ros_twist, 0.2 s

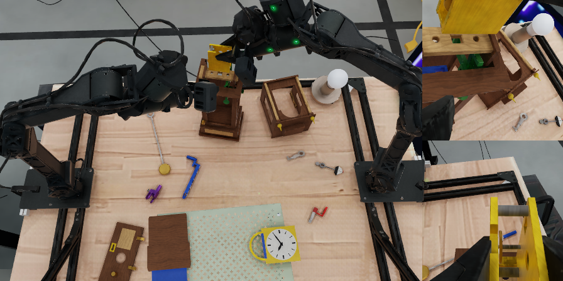R 214 -7 390, 17 85 -50, 98 -20 0, 24. L 126 36 379, 51 -64 -58, -46 -77 44, 62. Camera -287 1 1009, 41 3 -91, -1 -100 -4

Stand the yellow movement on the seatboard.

right_twist: {linear: {x: -0.001, y: 0.003, z: -0.040}, angular: {x: -0.01, y: 0.02, z: -0.01}}
right_gripper: {position: 0.000}
left_twist: {linear: {x: 0.032, y: -0.013, z: -0.011}, angular: {x: 0.14, y: -0.06, z: 0.22}}
left_gripper: {position: 0.062}
